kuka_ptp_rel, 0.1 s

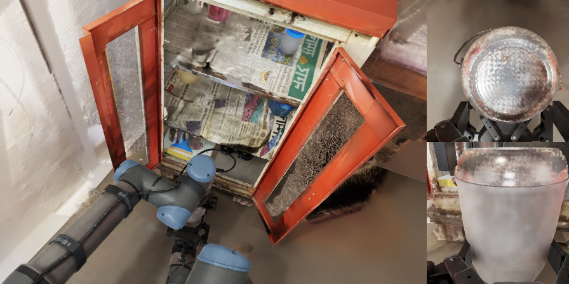R joints -7 -126 -141 49 21 34, 429 74 138, 96 17 -23, 17 -98 1, 78. L joints -101 -85 -111 -72 91 -22, 416 71 221, 3 1 -100, 18 -98 0, 85. Camera 13 10 1254, 55 7 -83, 31 -94 13

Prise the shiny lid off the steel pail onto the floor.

R: PTP_REL {A1 0.01, A2 0.00, A3 0.00, A4 0.12, A5 0.00, A6 -0.02}
R: GRIP(38.3)
L: PTP_REL {A1 0.00, A2 0.08, A3 0.33, A4 -0.42, A5 0.00, A6 0.00}
L: GRIP(44.9)
